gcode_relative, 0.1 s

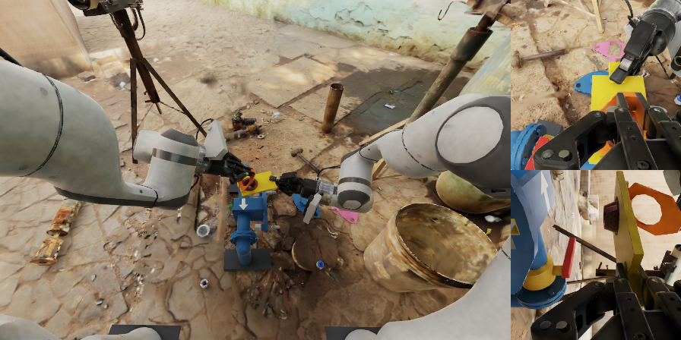R 514 -71 321, 30 96 0, 0 0 100, 13. L 491 16 397, 23 -78 -58, -96 -29 2, 14. Camera 60 -12 919, 64 1 -76, 1 -100 -1

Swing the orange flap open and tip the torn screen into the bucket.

T1 G91 G1 X0.0 Y0.0 Z0.0 A0.0 B0.0 C0.0 S0.0
T2 G91 G1 X-1.7 Y5.6 Z1.2 A-4.0 B-1.1 C-0.1 S0.0
